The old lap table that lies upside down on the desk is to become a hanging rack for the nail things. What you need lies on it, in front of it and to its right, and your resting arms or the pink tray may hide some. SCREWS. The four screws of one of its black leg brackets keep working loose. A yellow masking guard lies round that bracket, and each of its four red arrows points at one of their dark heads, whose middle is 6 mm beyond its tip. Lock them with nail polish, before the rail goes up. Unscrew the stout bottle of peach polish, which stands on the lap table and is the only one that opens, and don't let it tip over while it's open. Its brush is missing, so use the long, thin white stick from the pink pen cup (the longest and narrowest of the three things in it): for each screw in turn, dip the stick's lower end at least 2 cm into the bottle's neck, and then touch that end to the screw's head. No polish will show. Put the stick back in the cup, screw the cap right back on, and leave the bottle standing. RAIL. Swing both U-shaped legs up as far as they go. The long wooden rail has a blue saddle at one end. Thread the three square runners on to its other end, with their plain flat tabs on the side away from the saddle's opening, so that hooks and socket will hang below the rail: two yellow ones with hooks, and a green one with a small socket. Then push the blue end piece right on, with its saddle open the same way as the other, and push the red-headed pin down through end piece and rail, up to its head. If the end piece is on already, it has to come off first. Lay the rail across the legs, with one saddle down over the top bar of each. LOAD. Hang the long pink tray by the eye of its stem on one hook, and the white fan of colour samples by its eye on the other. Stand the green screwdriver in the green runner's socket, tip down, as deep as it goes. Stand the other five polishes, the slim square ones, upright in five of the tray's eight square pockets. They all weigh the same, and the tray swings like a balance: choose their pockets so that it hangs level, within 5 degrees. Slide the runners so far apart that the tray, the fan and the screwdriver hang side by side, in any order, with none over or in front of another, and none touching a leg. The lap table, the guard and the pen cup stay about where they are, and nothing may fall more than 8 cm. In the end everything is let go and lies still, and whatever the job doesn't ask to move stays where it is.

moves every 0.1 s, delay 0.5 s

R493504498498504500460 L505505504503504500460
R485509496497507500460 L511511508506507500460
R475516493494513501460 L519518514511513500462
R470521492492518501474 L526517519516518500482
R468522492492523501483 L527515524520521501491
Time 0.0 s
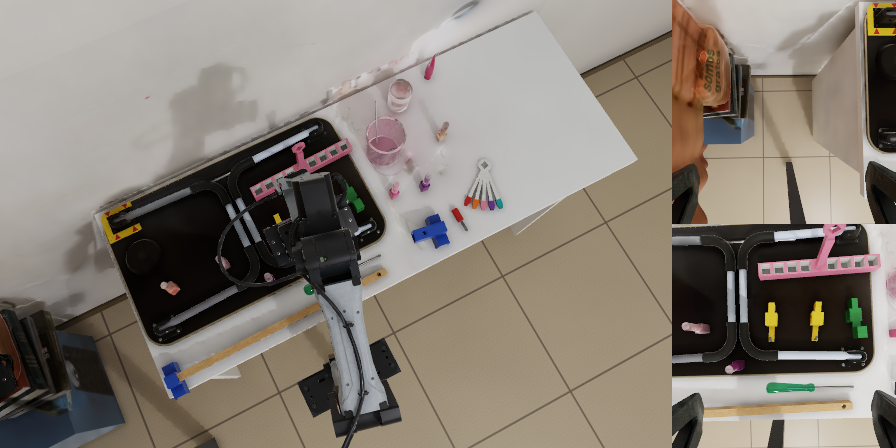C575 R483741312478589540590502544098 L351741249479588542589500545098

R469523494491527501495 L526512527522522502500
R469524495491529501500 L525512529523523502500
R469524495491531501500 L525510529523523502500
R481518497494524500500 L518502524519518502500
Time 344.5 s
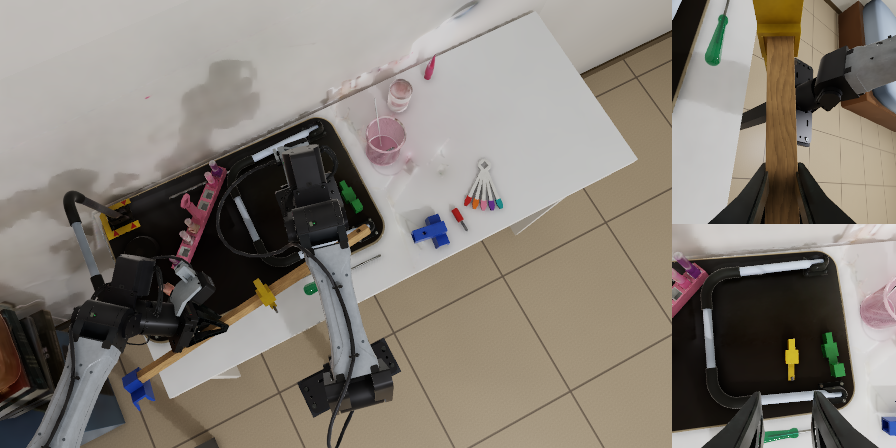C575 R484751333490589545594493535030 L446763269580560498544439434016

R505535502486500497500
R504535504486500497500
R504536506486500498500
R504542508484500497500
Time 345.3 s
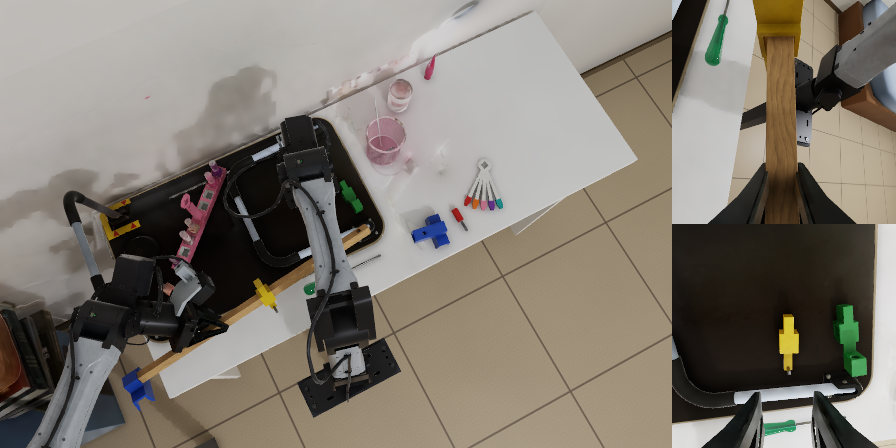C575 R484776340499599516593495536030 L446763269580560498544439434016

R506528497487500498500
R507525493487500498500
R507516490489501499500
R507513489489501499500
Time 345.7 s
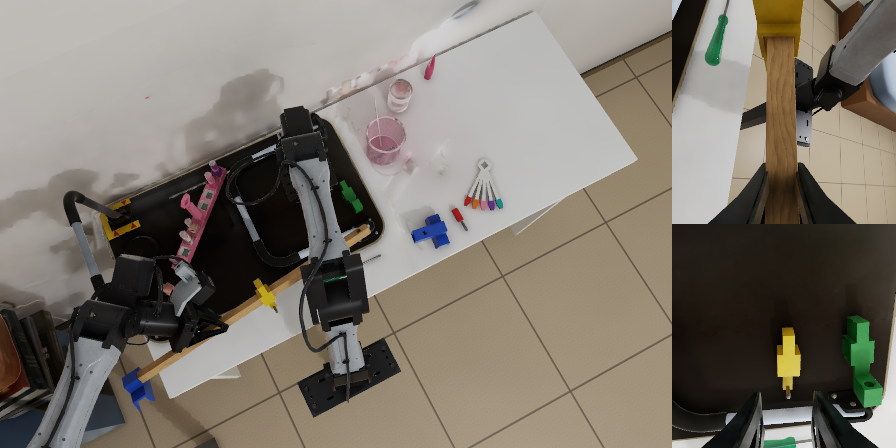C575 R484786344501600508593496536030 L446763269580560498544439434016

R507512489489500499500
R507515489489500499500
R508517488488501499500
R508517487488501499500
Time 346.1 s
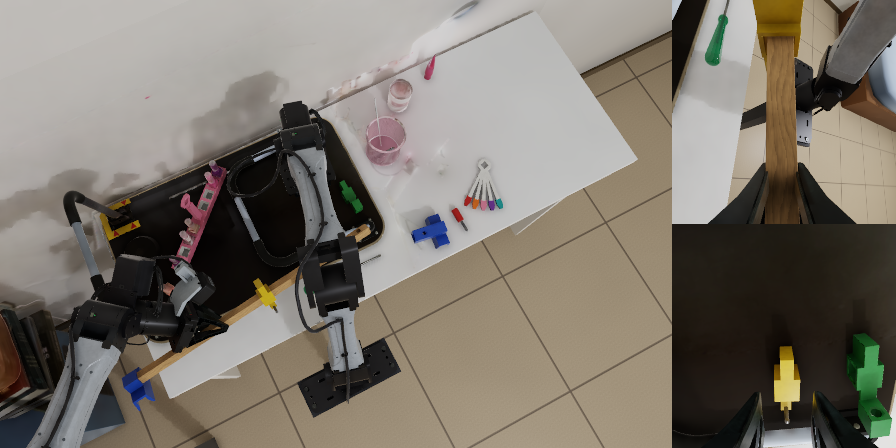C575 R483793347502600503593497536030 L446763269580560498544439434016

R508516488488501499500
R508512487489500499500
R508509486490500499500
R508507484490500499500
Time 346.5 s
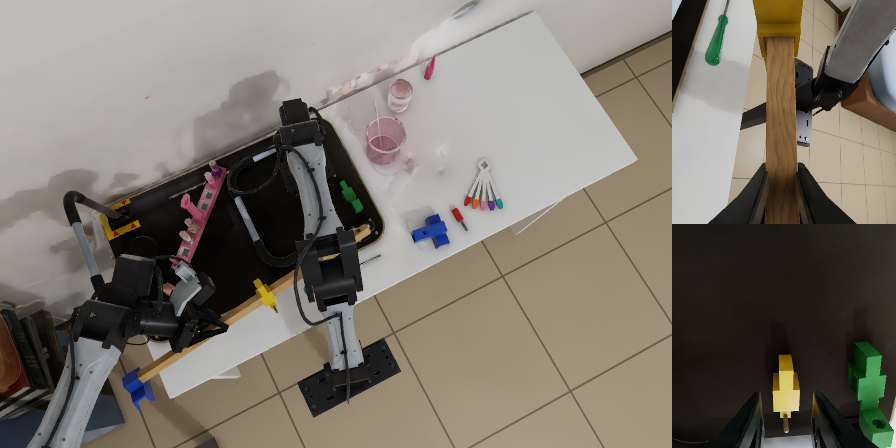C575 R483795348503600501593497536030 L446763269580560498544439434016

R508507484490500499500
R508507485491500499500
R507507485491500500500
R506506486492501500500
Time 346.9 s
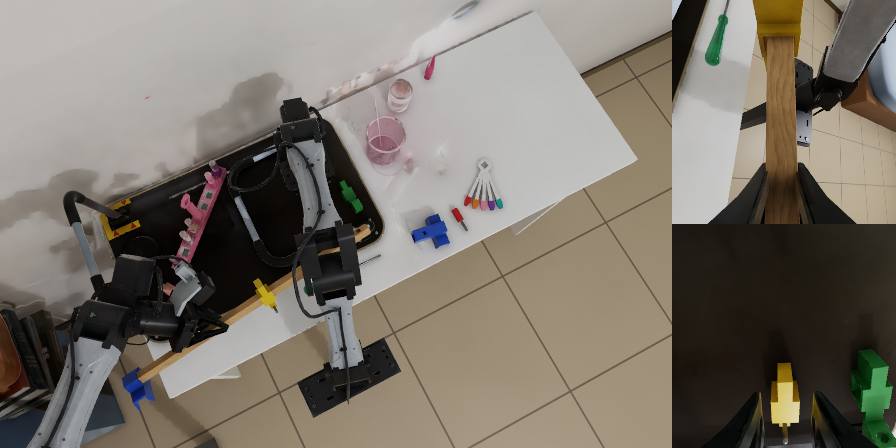C575 R483797349503600499593497536030 L446763269580560498544439434016

R504505488493500500500
R501503492495500500500
R500502495
R499500498
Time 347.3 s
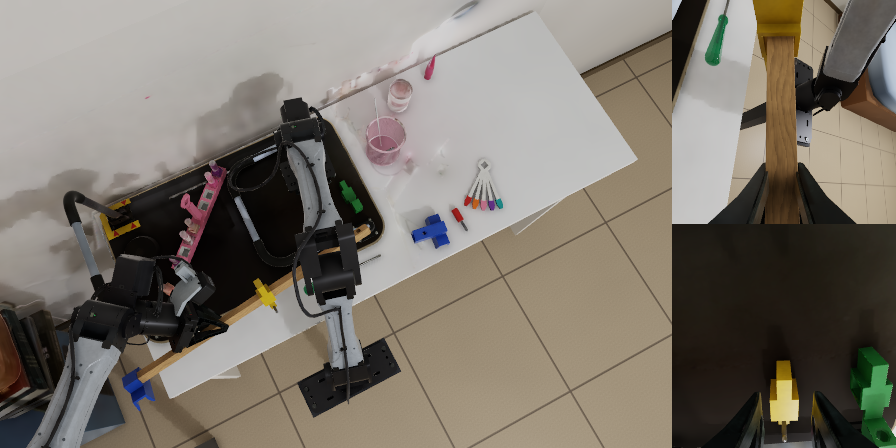C575 R484797348504600496593498536030 L446763269580560498544439434016

R498499501
R498499502
R498499502
R499499502
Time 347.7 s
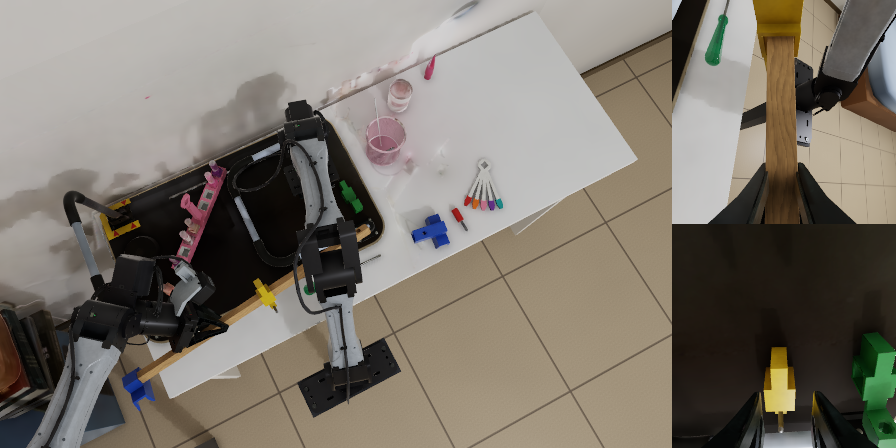C575 R486799345505599490593499536030 L446763269580560498544439434016

R499499501
hold
R498508500
R497515500
R497521499501500501500
R497517499
R497515501
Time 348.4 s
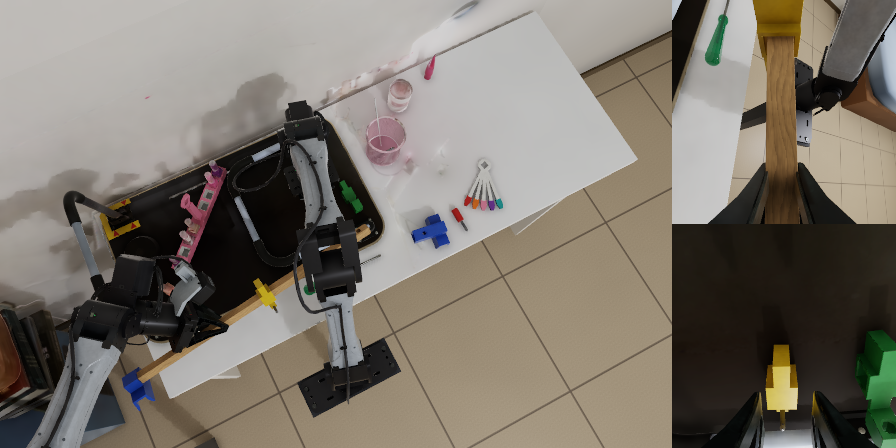C575 R486799345505599490593499536030 L446763269580560498544439434016

R497513502
R498514501
R499514499
R499513500
R499513500
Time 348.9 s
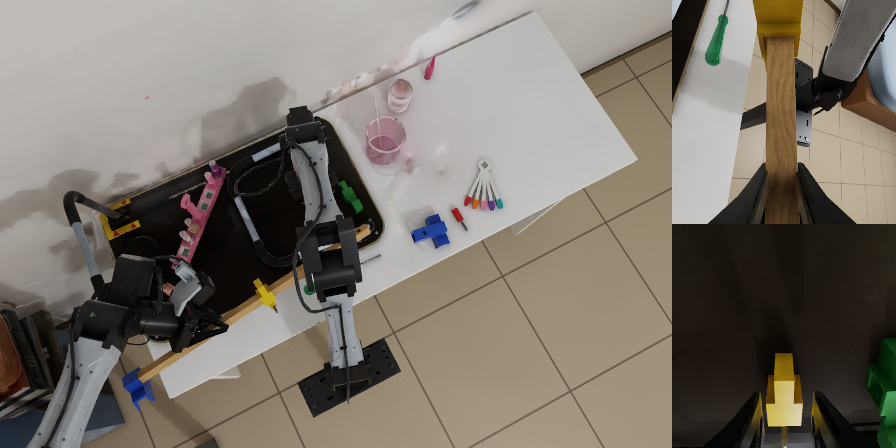C575 R485804344504599490593500536030 L446763269580560498544439434016

R499513500
R499511500
R499509499
R499507499
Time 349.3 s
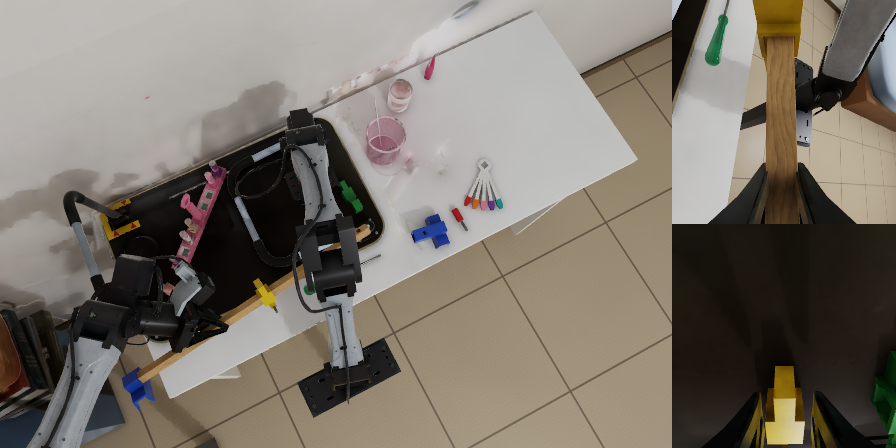C575 R485807344504599490593500536030 L446763269580560498544439434016

R499506499
R499506498
R500506498
R500504499
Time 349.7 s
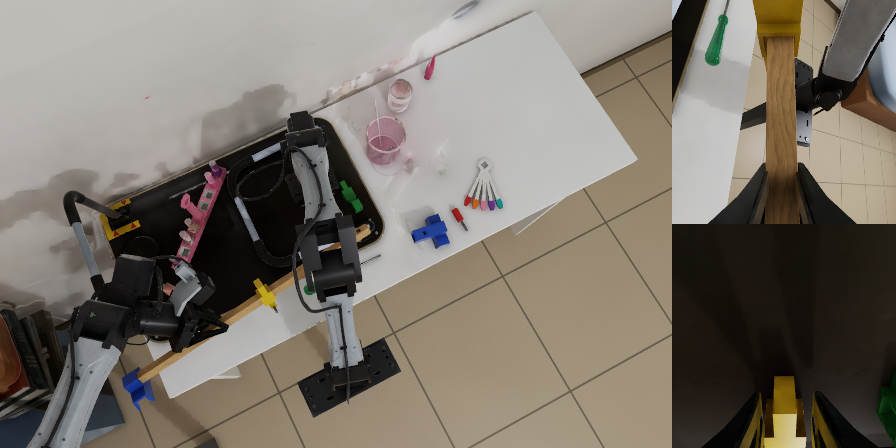C575 R485808344504600491593500536030 L446763269580560498544439434016

R500502500
hold
hold
hold
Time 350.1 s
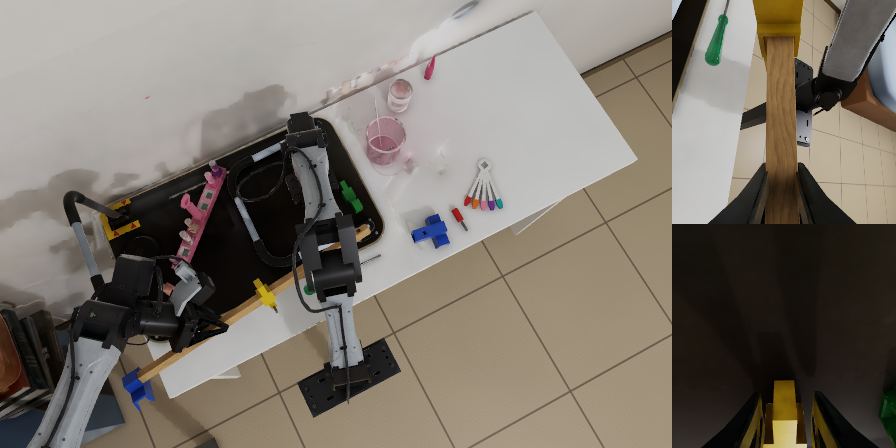C575 R485809344504599491593500536030 L446763269580560498544439434016

hold
R500499500500500500495
R500500500500500500495
R500500500500500500494
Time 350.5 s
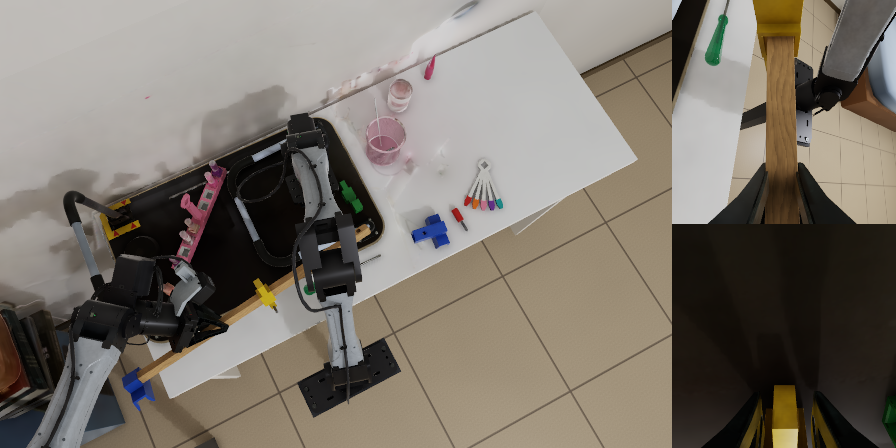C575 R485810344504600491593500536029 L446763269580560498544439434016

R500499500500500500494
R500499500500500500494
R500500500500500500494
R500499500500500500494
R500499500500500500494
R500499500500500500495
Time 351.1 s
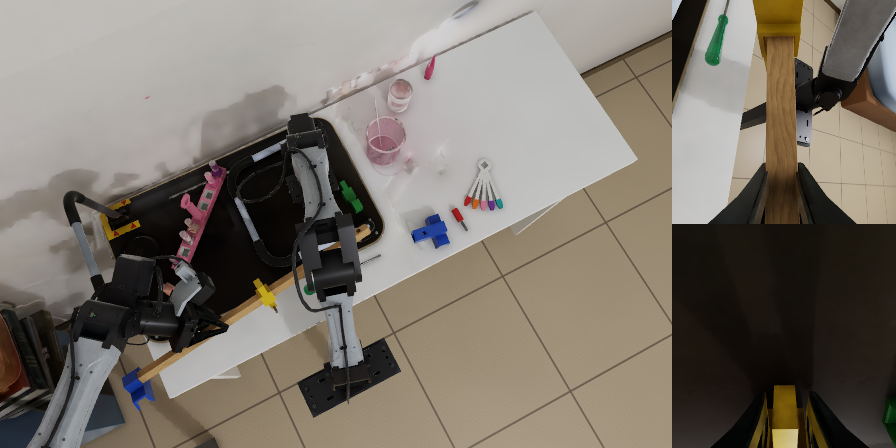C575 R485810344504600491593500536022 L446763269580560498544439434016

R500499500500500500495
R500499500500500500495
R500500500500500500495
R500500500500500500495
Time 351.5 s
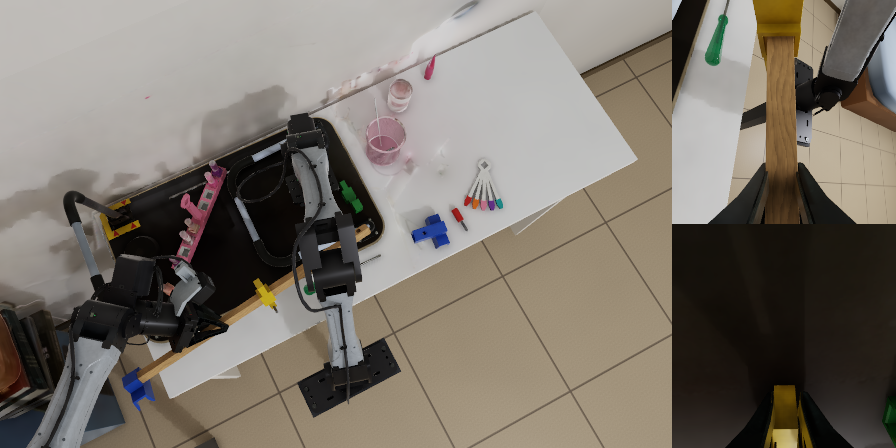C575 R485810344504600491593500536013 L446763269580560498544439434016

R500490500500500500507
R500479500
R500470500
R500463500
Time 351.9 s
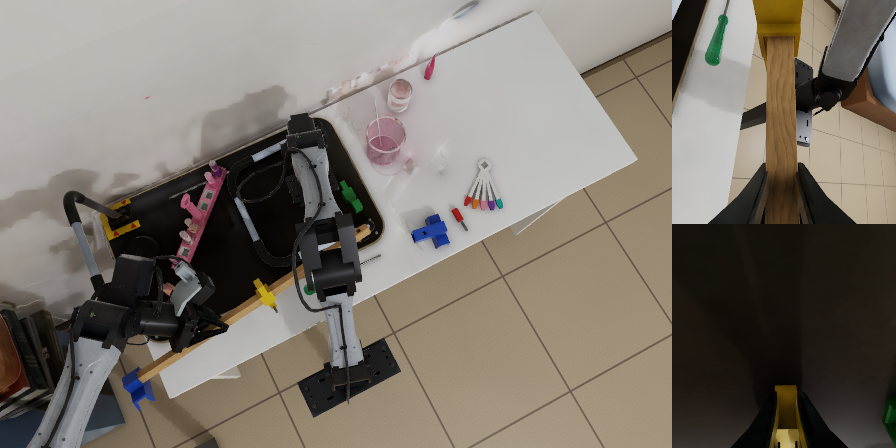C575 R485810344504600491593500536012 L446763269580560498544439434016

R507464509505499502500
R514465517509498504500
R522461522515496508500
R529455523521495510500
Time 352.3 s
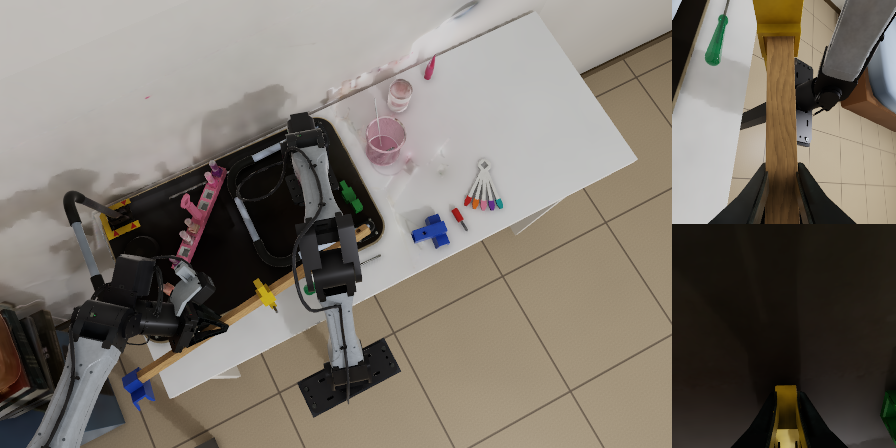C575 R485806345504599491593500536012 L446763269580560498544439434016

R530449514526493512500
R527449505529492512500
R524451500529491512500
R522453502531490513500
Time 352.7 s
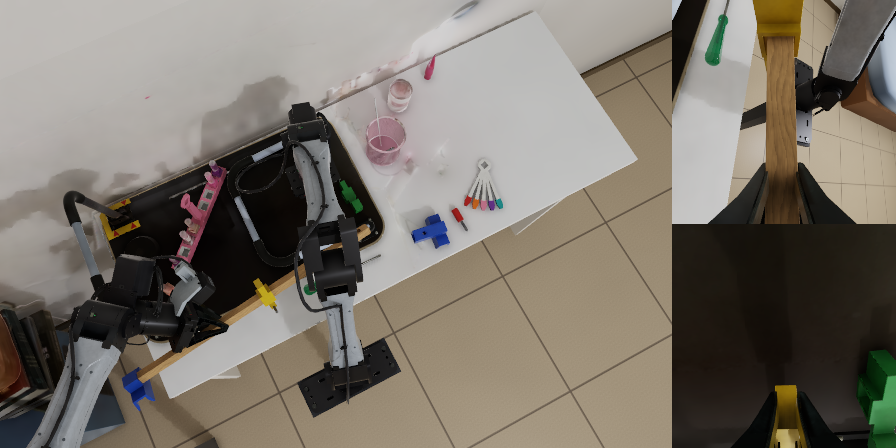C575 R488801348501600493593501536012 L446763269580560498544439434016

R523453503531490513500
R524453502531489513500
R523450502531489512500
R522450500532488511500
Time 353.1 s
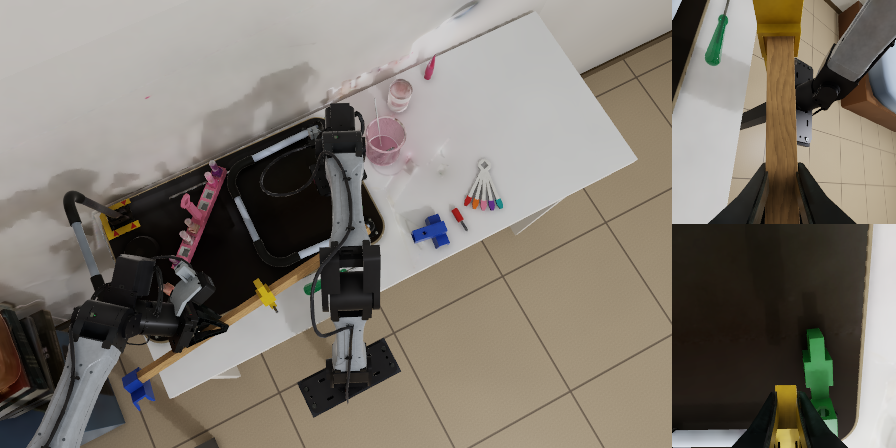C575 R499789346490599513592504539012 L446763269580560498544439434016

R519452497530488510500
R517453494528488510500
R513457487523490507500
R510461480519491505500
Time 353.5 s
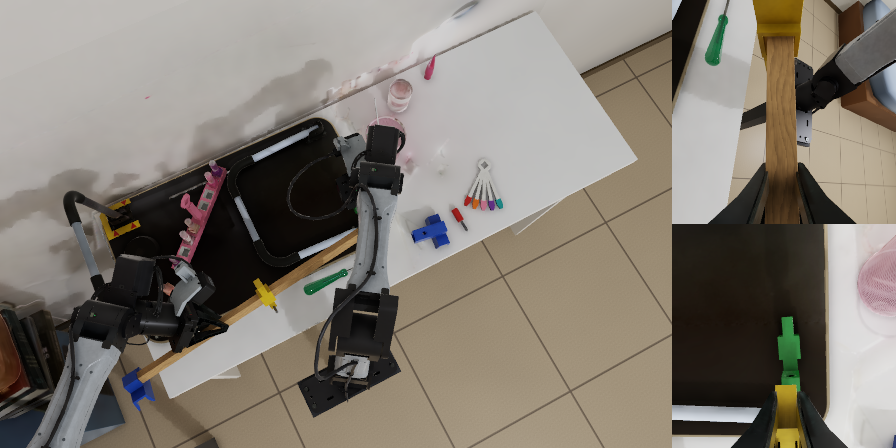C575 R509779343477591535590506544012 L446763269580560498544439434016

R506467473514492503500
R504471469511493502500
R501478472508494502500
R499483476506494502500
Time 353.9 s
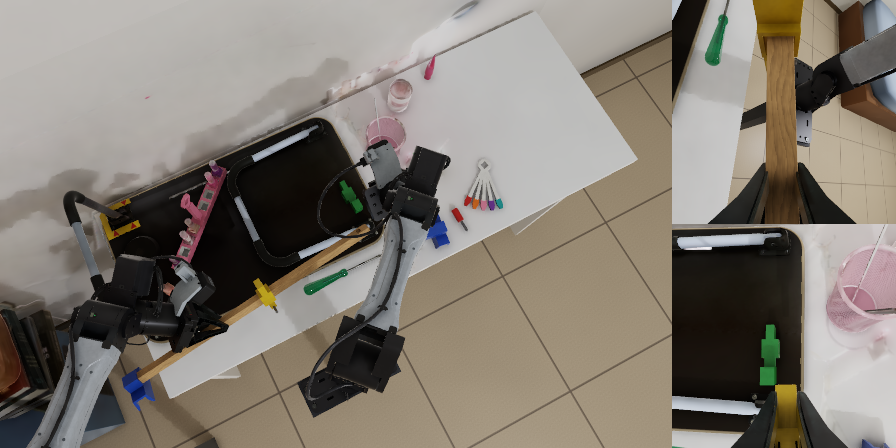C575 R518768340467578553587504549012 L446763269580560498544439434016

R490487482505495502500
R484489486504496501500
R484489490505497500500
R485489492505498500500
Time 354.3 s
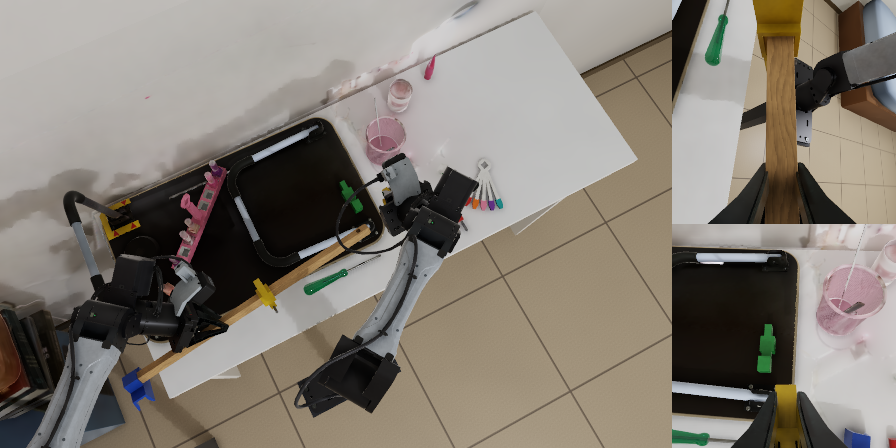C575 R523761332464572559586501552012 L446763269580560498544439434016

R485491494504498500500
R484492495504498501500
R488491496504499501500
R489492496504499501500
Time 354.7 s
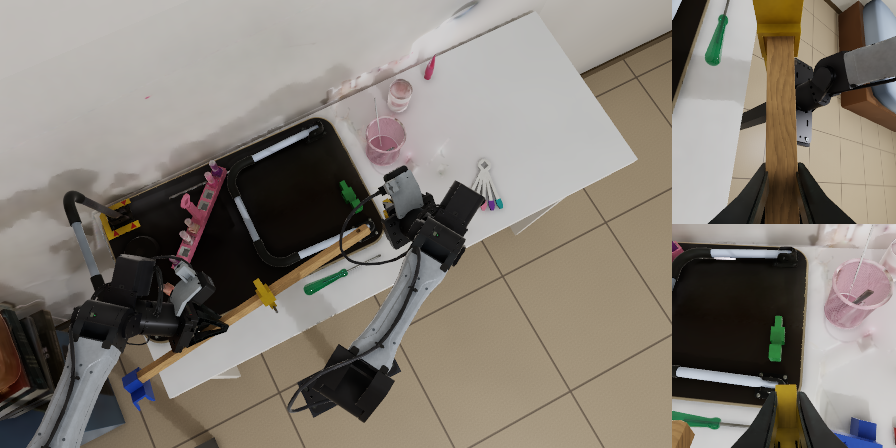C575 R521760327462572558584502553012 L446763269580560498544439434016

R490491497504499500500
R490492498504499500500
R490491498504500500500
R490492497503500500500
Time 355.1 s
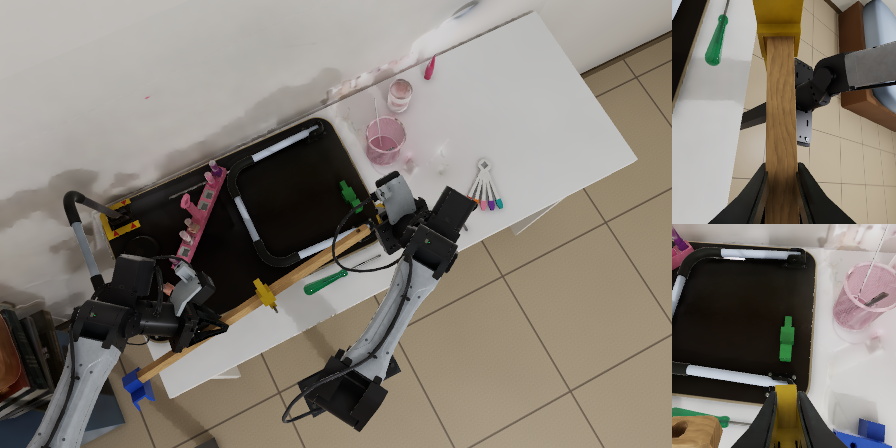C575 R518760324461572558584502555012 L446763269580560498544439434016

R492492498504500500500
R495492499504500500500
R497493500503501500500
R498493501504500500500
